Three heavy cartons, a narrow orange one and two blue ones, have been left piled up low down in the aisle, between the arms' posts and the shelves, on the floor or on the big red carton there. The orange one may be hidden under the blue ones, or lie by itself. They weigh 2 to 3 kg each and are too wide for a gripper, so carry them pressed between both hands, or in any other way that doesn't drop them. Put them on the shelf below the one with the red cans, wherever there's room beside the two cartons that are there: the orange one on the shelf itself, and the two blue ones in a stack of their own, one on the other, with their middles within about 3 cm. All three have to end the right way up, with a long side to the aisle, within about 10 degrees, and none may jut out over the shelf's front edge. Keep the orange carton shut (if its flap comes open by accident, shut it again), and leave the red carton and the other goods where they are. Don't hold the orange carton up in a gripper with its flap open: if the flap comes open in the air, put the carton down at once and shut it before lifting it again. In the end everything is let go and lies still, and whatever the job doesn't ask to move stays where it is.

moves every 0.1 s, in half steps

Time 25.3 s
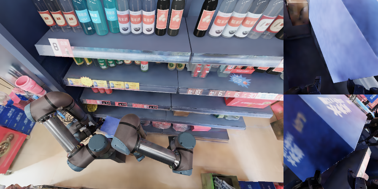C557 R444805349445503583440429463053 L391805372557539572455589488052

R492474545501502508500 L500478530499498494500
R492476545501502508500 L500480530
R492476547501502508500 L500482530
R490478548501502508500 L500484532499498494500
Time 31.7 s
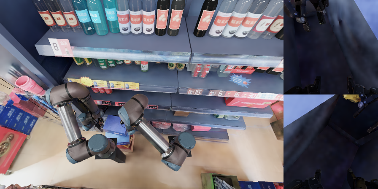C557 R434805412461503592447418480053 L395806414554514583469595505052

R496514499 L506508501500502500500
R496514497 L506510501
R496514497 L506510501
R496514497 L506508501
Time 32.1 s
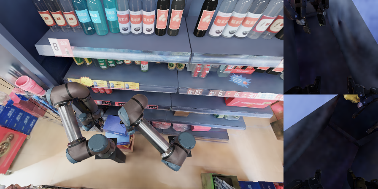C557 R433806412461503592447418480053 L396807414555514583469595505052

R496514497 L506508501
R498512496 L506506501500502502500
R498512496 L504504503
R499512496 L504502503
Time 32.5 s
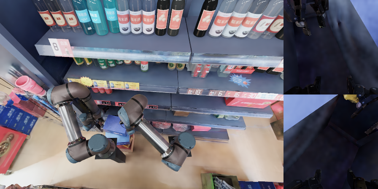C557 R432806412461502592447418480053 L396807414555514582468595505052

R499512494 L506502503
R499512494 L506500501
R499512494 L504500501
R499512494
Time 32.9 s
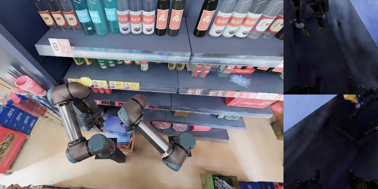C557 R432806412461502592447418479053 L397807414555515582468595505052

R501512494
R501510494
R501510494
R501510494
R501512494
R501512494
R503508494 L498500500
R505504493 L498498498
R509494491 L493496495
R513484488 L487492492
R519472488 L482488488
R521460487 L478484487
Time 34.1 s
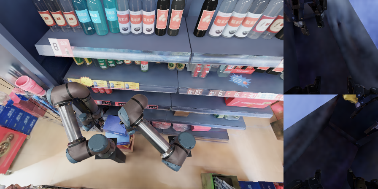C557 R433805411461503592446418480053 L396807413555515582468595505052

R516452482501502504500 L470488486500498502500
R511450474503502508500 L466490484499498506500
R508446465506500513509 L458494483499496508509
R505444457508500517509 L453496480498496512509
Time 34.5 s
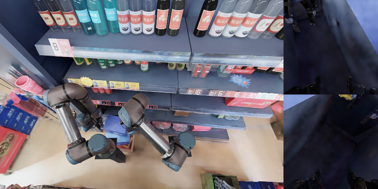C557 R435799409461501592449417479053 L392806411554516582466594504052

R513438440511500521513 L448504470496496517513
R520432423511500525513 L442508459495496521513
R538452402509500521512 L451518448491500523512
R554474388506500517509 L460524439489502524509
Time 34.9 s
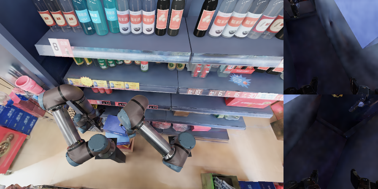C557 R437791400462493592456414475065 L386807407552522583459591501064

R564512381501498508506 L474526435489506522506
R570542380498498500500 L484526434488508520500
R566570381495496493500 L492522435488512518500
R562590383495494489500 L500522436488512516500
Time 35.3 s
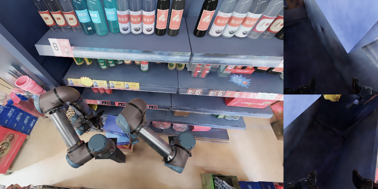C557 R444794386461492592458413475071 L384811399552531580451587498070

R558600386494492485500 L504516437490514513500
R554606386494490485500 L506512437489514511500
R554610388494488483500 L508506438491516509500
R554612388494488483500 L511502440491516507500
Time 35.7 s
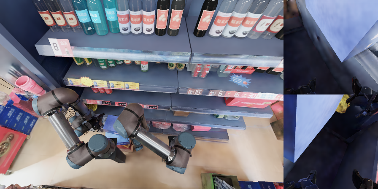C557 R450806373457497590454415475071 L385812391555537575446584497070

R555606394496488480500 L511496444493516505500
R556602398496488482500 L512492448494516503500
R551588413496490484500 L510490454494514501500
R547576424496490486500 L509490461496512501500
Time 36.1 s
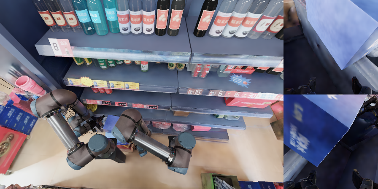C557 R456818361453502588449418474071 L386812385559541570444583498070

R539558443497492488500 L506490471496508501500
R531544456497494490500 L503492479498506500500
R521528471499496494500 L502494486
R514518482 L501496492
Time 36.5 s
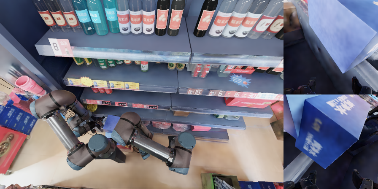C557 R460824356450504587447419474071 L387811382561542568444583499070

R509510489 L499498496
R507506493
R505506495
R505504495
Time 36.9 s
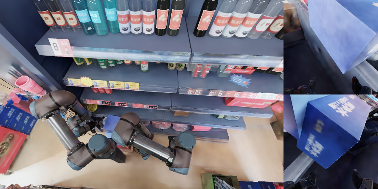C557 R461824355450504587447420473071 L387811382561542567444583499070

R504504498
R504502498
hold
hold
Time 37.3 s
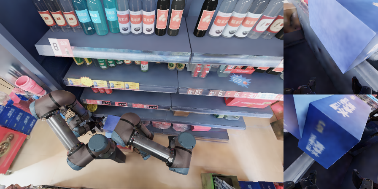C557 R461825354450505587446420473071 L387811382561541568444583499070

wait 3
R493500505 L502506500
R489502507500502500500 L504514499502502498500
R474504517502504502500 L510532497
R463504525502506504500 L514548496503504496500
R450504533504506503500 L517562494503506496500
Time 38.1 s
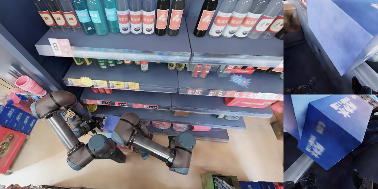C557 R459826356451504587446420474071 L388814381562540567445584500070

R444506535504506503500 L521572493503506496500
R440506536504504503500 L522572495503506496500
R438506536 L522572495504504498500
R440506532 L522562497
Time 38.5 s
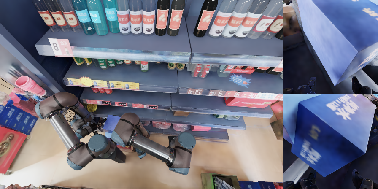C557 R452827360453502588447420474071 L390822381564538567447585503070

R443504529 L522552497
R456502522 L518536498
R468500516 L516522498
R479498511 L510512499
